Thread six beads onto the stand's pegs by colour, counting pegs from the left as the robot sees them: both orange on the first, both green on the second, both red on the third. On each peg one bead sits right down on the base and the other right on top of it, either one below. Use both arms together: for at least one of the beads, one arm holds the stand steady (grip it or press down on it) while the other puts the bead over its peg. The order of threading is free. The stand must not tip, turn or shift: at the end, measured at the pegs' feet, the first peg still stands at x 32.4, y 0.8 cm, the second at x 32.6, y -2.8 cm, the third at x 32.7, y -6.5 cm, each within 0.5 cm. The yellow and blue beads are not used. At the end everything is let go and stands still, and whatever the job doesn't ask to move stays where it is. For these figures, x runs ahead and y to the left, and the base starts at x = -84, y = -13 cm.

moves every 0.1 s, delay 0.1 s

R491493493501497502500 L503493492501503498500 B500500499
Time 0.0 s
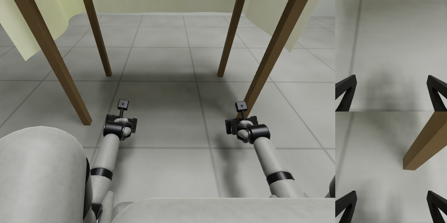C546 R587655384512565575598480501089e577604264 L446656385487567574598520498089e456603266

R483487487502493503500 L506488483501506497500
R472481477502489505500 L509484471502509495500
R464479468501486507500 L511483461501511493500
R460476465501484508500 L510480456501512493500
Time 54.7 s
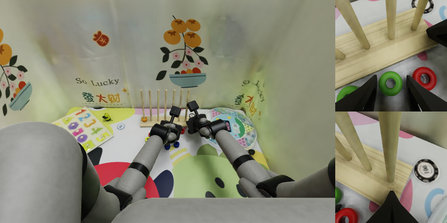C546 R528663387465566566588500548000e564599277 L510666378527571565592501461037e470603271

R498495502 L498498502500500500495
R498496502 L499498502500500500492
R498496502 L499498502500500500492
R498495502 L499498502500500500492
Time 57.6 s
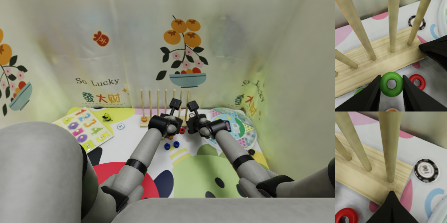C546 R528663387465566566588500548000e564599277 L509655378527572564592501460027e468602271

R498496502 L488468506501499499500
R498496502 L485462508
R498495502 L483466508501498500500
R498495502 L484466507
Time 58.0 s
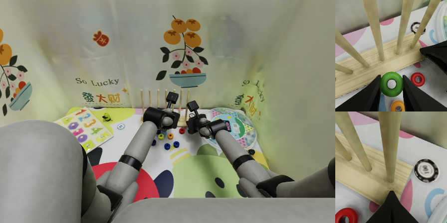C546 R528663387465566566588500548000e564599277 L504643379526572565592501462027e464601271

R498496502 L485465505
R498496502 L483463508502498500500
R498495502 L483463508
R498495502 L485463506
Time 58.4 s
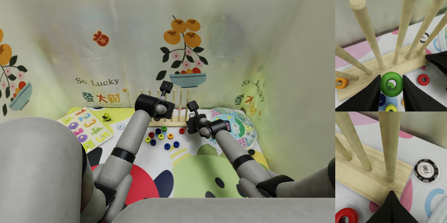C546 R528663387465566566588500548000e564599277 L499631380525572565593501463027e461600273

R498496502 L483463507
R498496502 L484462507501499499500
R498496502 L485463506
R498495502 L485463506501499500500
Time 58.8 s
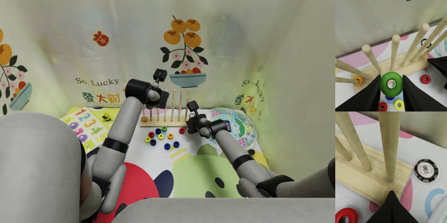C546 R528663387465566566588500548000e564599277 L493618382524572565593501464027e459596277

R498497501 L485466512
R498499500 L487471516502499499500
R499499500 L486475517
R499500499 L490489515
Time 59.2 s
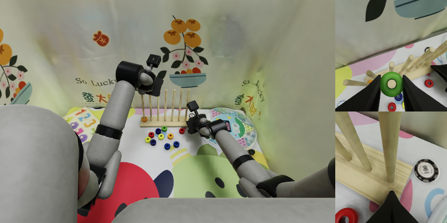C546 R528663387465566566588500548000e564599277 L487607387523571567594502466027e457592282

R499500499 L492496514
R499500499 L493499513
R500501499 L494496513
R499501499 L495495510
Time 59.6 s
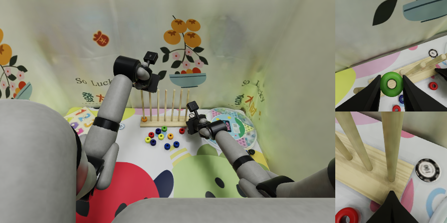C546 R528663387464566566588500548000e564600276 L485608391523572565594501465027e455589284

R499502498 L495497506e493493502
R500503497 L494499504e492495500
R500504496 L492501503
R500504496 L494501503
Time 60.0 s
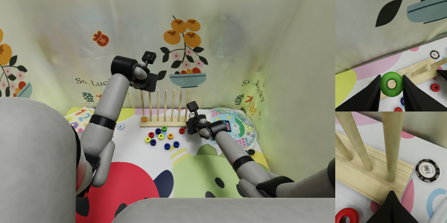C546 R528663387464565567588500548000e564600276 L483609392524572565594500465027e454587285

R501505496 L496501503
R501504497 L498500502
R501504496 L499498502
R501504496 L499497502
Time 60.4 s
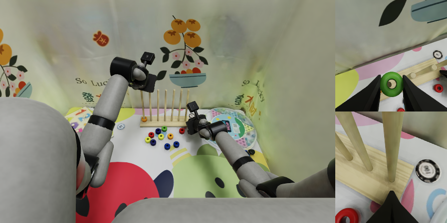C546 R528663387464565567588500548000e564600276 L482609393523571566594501466027e453587285

R501504497 L499497502
R501504497 L499497501
R501504496 L499497501
R501504496 L500498501
R501504496
R501504497 L500498501
R501504497 L500498501
R501504496 L500498501
R501504496 L500498501
R501504497 L500498501
R501504497
R501504497
R501504496 L499500500
R500504496 L498502499
R501503497 L497503499
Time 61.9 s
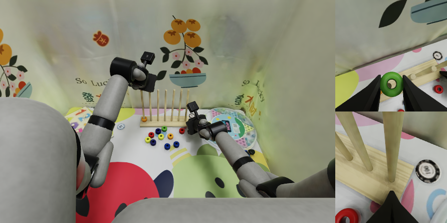C546 R528663387464564567588500548000e564600276 L483610393524571566594501465027e453588284

R501503497 L496504499
R501504496 L497502499
R501503497 L498500500
R501503497
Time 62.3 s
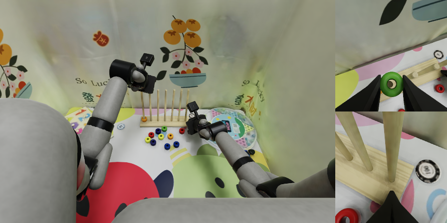C546 R528663387464564567588500548000e564600276 L482611392524571566594501465027e452588284

R501504496 L498498500
R501504497 L498498500
R501503497
R501503496
R501504496
R501504497
R501503497
R501504497
R501503497
R501503497
R500501498 L500502500
R500499500 L500504499
R500499500 L501503499
L501504500
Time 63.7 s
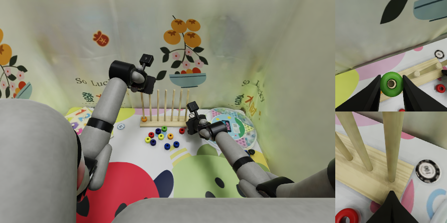C546 R528663387464565567588500548000e564600276 L481612392524571566594501466027e452588283

L501505501
L501507500
L501505499
L502502499
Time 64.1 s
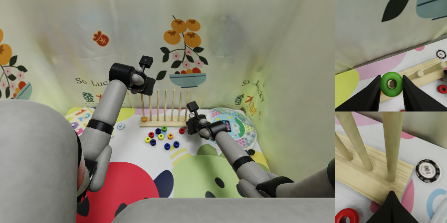C546 R528663387464565567588500548000e564600276 L481614393524571567594501466027e452589283

hold
hold
L502500500
hold
hold
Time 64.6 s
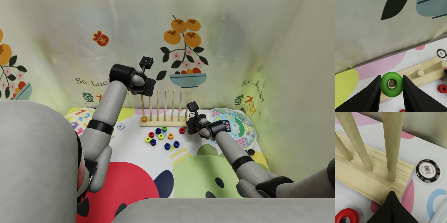C546 R528663387464565567588500548000e564600276 L481614393523571566594501466027e452589283

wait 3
L500503500500500500509
L500507500
L500512499502498499500
L500516499504497498500
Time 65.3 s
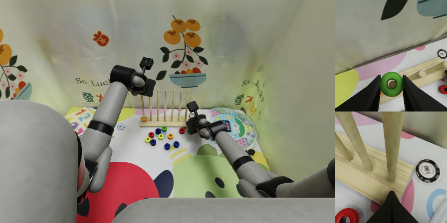C546 R527663387464565567588500548000e564600276 L481616393524570568594501466027e453590281

L500518497505495498500
L498514498506494498500
L499513499507494497500
L498513499508494497500
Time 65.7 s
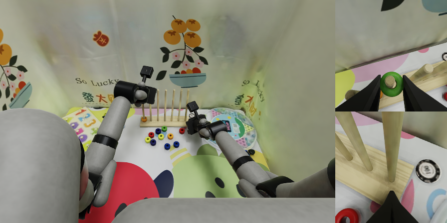C546 R527663387464565567588500548000e564600276 L481623393521563575596501472027e456596276

L498515498507494497500
L498516497506494497500
L499516498506494498500
L499519497506494498500
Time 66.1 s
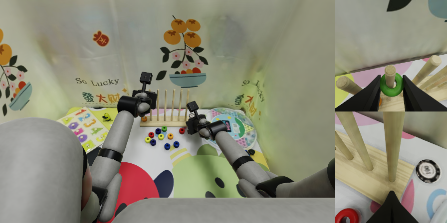C546 R527663387464565567588500548000e564600276 L481627394517552584598501479027e459601271

L498523497503495499500
L497525497501497499500
L498526497e511504495
L498525497e511503496
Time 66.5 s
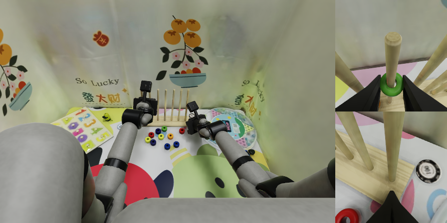C546 R527663387464565567588500548000e564600276 L481636393513548587599502484027e462603268

L498526497
L498524498
R499496502 L498523499
R499493504 L498522499
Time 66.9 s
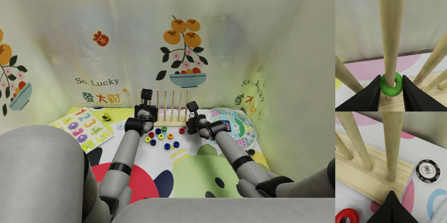C546 R527663387464565567588500548000e564600276 L480646393513548587599501484027e465604268

R499493504 L498512499
R498493504 L498509501
R498493504 L498509502
R499494503 L498512500
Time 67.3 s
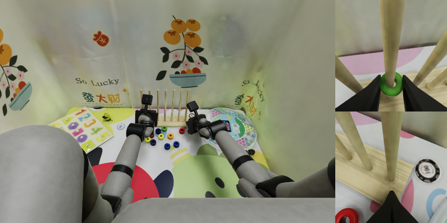C546 R528663387464566566588500548000e564600277 L480653392513549586599501484027e466604268

R499494503 L498505501
R499494503 L498502502
R499494503 L497502503
R499494503 L497503503
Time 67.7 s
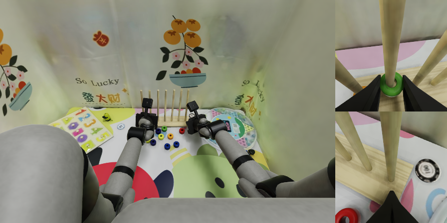C546 R528663387464566566588500548000e564599277 L480656392514549586599501484027e467604269

R499496502 L497503503
R500497501 L497501503
R500497501 L497501503
R499497501 L497498503
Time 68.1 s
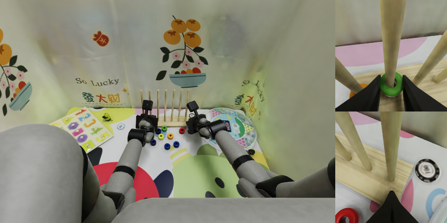C546 R528663387464566566588500548000e564599277 L480659392514549586599501484027e467603270

R499497501 L497496503
R500497502 L497495503
R500497502 L497495503
R500496501 L497495503
R499496502 L497495503
R500497501 L498496502
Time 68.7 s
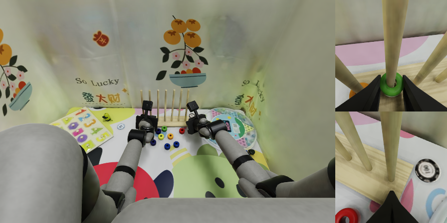C546 R528663387464566566588500548000e564599277 L480659392513549586599501484027e468603270

R499497501 L499497502
R500497501 L499498501
R500497502 L499497501
R499497501
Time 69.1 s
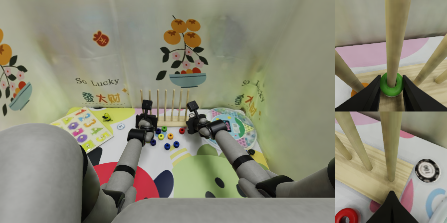C546 R528663387464566566588500548000e564599277 L480659392513549586599501484027e468603270

R499497501
R500497501
R499495503 L499500500499500500514
R498493504 L499500500499500500509
R499494503 L499492489
R499494503 L497486478
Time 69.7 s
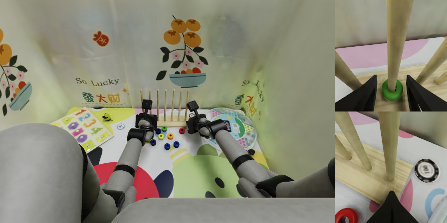C546 R528663387465567566588500548000e564599277 L479656392513548587599501484036e467604269

R499489502 L512493474497504501500
R498483501 L527505473492508502500
R497483501 L530504479492508501500
R502488489 L530499487494509501500
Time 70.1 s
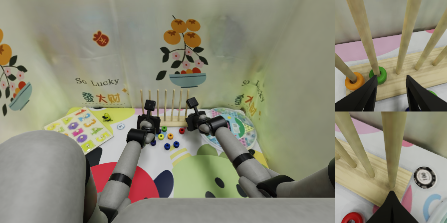C546 R526657389464565566588500548000e565600275 L487654384520554582597501476036e464606263

R504489478501500500500 L533501489493510502500
R505491475 L537500490493510502500
R515493478503504502500 L536496493495510502500
R524489483506506503500 L536497493494511503500
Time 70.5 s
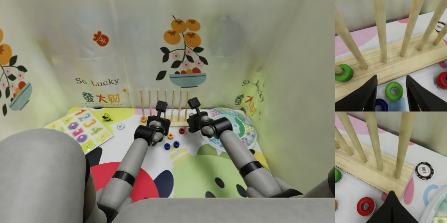C546 R528652380463563568588500547000e570603267 L500655380528561574593501464036e464605265

R528489486507507503500 L536498492494511503500
R522491490506505502500 L532498494495509503500
R513493493505504502500 L526501494495507503500
R510493496504503502500 L523502494496506502500
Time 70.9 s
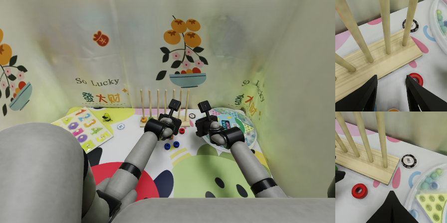C546 R537649376466557575591500541000e573607258 L512654377535568565588501452036e465603269

R509493497504502501500 L519501495497506502500
R508494498503502501500 L515501495497505502500
R505496499 L509504497498503501500
R503496500 L506507498
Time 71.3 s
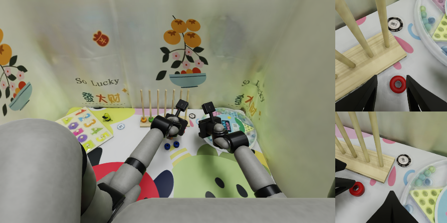C546 R539648375467554577592501539000e574607255 L518655377537570561585501447036e466601272

R501496501 L504509496
R502496501 L505507497
R502497501 L506507497
R502497501 L505508497
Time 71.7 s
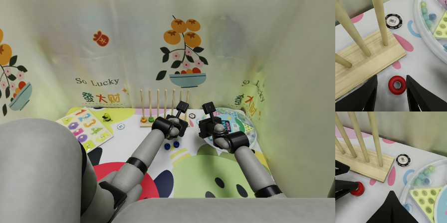C546 R539648375467554577592501539000e574607255 L518658376537571560585501447036e467601273

R502497501 L505505497
R502497501 L504503497
R502497501 L503501497
R502497501 L503502497
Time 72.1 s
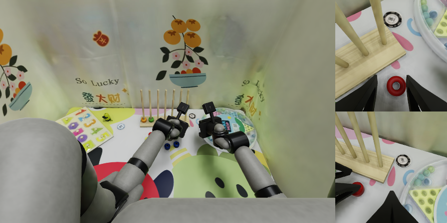C546 R539648375467554578592501539000e574607255 L518659377537571560585501447036e468601273

R501498500 L503502497
R500498500 L503501497
R500498500 L503501497
R500497501 L503501497
R500497501 L503501497
R500498500 L503501497
R500498500 L503501497
R500498501 L503501497
L502501498
hold
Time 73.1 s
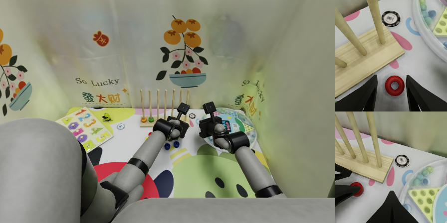C546 R539648375467554578592500538000e574607255 L519659376537571560584501446036e468601273

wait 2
L501506498499501500505
L501512496499501500505
L500513498
L501512500
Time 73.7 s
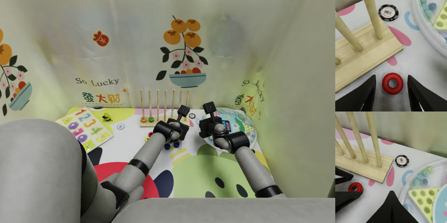C546 R539647375467553578592500538000e574607255 L519663375538571559584501445040e469601273

L500507500
L499502501
L498499502501499500495
L498499502500499500495
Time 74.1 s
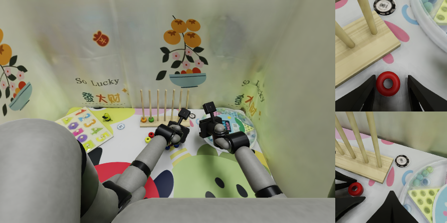C546 R539647375467553578592500538000e574607255 L521666375538571559583501445038e470601273

L497499501500499500492
L497498502500499501492
L496498502500499501492
L497498501500499500492
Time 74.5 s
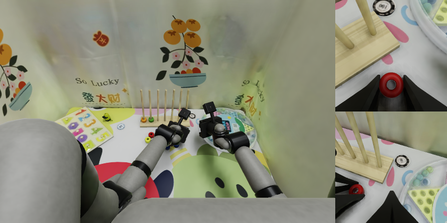C546 R539647375467553578592500538000e574607255 L521666375539571559583501445027e470601273

L497498502500499500492
L496499501500499500495
L497499501500499500495
L496489501500499501506
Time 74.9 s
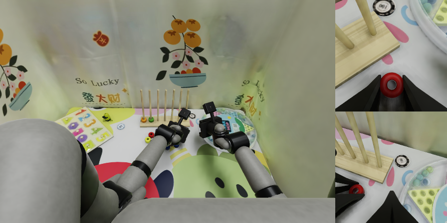C546 R539647375467553578592500538000e574607255 L521666375539571559583501445026e469601273

L496478501
L497473502
L498475500
L497486500
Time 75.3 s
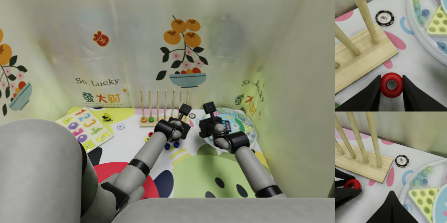C546 R539647375467553578592500538000e574607255 L521657375539571559583500445026e468601272

L497494501
L497499500
L497499500
L497499500
L497498501
L498498501
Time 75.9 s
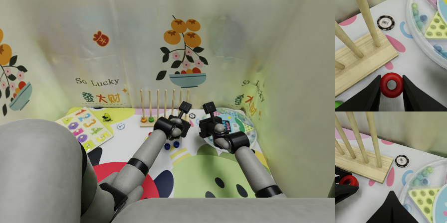C546 R539647375467553578592500538000e574607255 L520656375538571559584501445026e467601272

L499497501
L499497501
L499498501
hold
L499498501
L499498501
L495488503500499500500
L491478505500497500500
R492501503 L486467509501496500500
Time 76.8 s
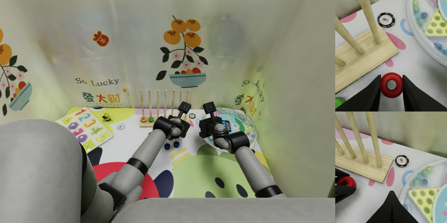C546 R539647375467553578592500538000e573607255 L520654374537572559584500446026e466601272

R484504506 L482463510501495500500
R481504507500501500500 L481466510501495500500
R476504511 L483468509501495500500
R472506514 L482467508500495500500
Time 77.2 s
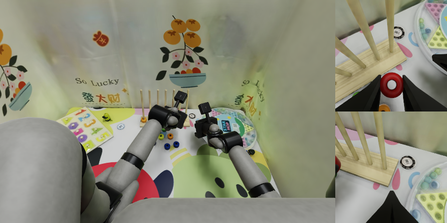C546 R534651377469554578593500537000e569607258 L514641377534572561587500451026e464601273

R468506514501501500500 L481464509501495500500
R475506518 L482462510502495501500
R482507520 L483464509501495501500
R485506521 L483464509500495500500
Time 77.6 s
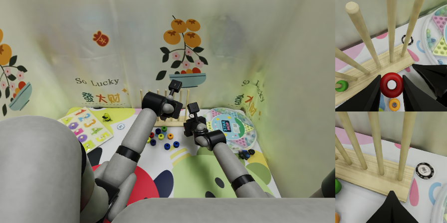C546 R523656383469554579593501536000e561606266 L507628379530572563590501457026e463599275

R490504521 L483462510501495499500
R494503519 L485460510502496499500
R496503517 L484462509501496500500
R495500510 L483465514501495500500
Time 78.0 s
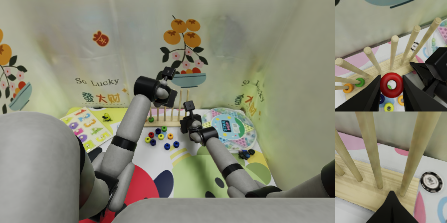C546 R522659390471553579594500535000e557603273 L500615382526572564592501462026e463596279

R495497504 L483466519501496500500
R497497501 L488474516501497500500
R497500501 L490488518
R497503501 L492500519
